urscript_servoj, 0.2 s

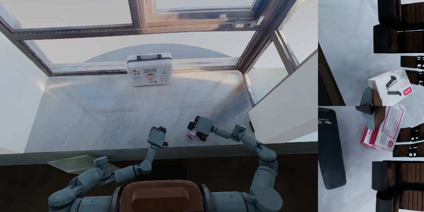R joints 154 -52 -22 51 -143 -58 29, 445 -258 68, 5 0 -100, -78 -62 -4, 30, tips -70 -75 105, -77 -118 114, -52 -124 110, -14 -82 62, 5 -92 53. L joints -116 -103 -13 65 64 -54 106, 411 1 44, 4 21 -98, 100 -1 4, 53, tips -73 74 108, -83 140 115, -57 146 113, -12 83 62, 8 92 54. Camera 77 -5 1244, 44 0 -90, -3 -100 -2
servoj([2.6847, -0.9053, -0.3914, 0.8881, -2.5027, -1.0113, 0.5065]) # right
rq_move(202) # right
set_thumb([-0.070, -0.075, 0.105]) # right
set_index([-0.077, -0.118, 0.114]) # right
set_middle([-0.052, -0.124, 0.110]) # right
set_ring([-0.014, -0.082, 0.062]) # right
set_little([0.005, -0.092, 0.053]) # right
servoj([-2.0209, -1.7982, -0.2223, 1.1291, 1.1237, -0.9374, 1.8448]) # left
rq_move(163) # left
set_thumb([-0.073, 0.074, 0.108]) # left
set_index([-0.083, 0.140, 0.115]) # left
set_middle([-0.057, 0.146, 0.113]) # left
set_ring([-0.012, 0.083, 0.062]) # left
set_little([0.008, 0.092, 0.054]) # left

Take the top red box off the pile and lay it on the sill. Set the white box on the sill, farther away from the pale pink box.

servoj([2.6919, -0.8904, -0.3867, 0.9161, -2.5042, -0.9969, 0.4934]) # right
rq_move(203) # right
set_thumb([-0.070, -0.076, 0.105]) # right
servoj([-2.0341, -1.7823, -0.2318, 1.2082, 1.0672, -0.9666, 1.9264]) # left
rq_move(164) # left
set_thumb([-0.073, 0.074, 0.107]) # left
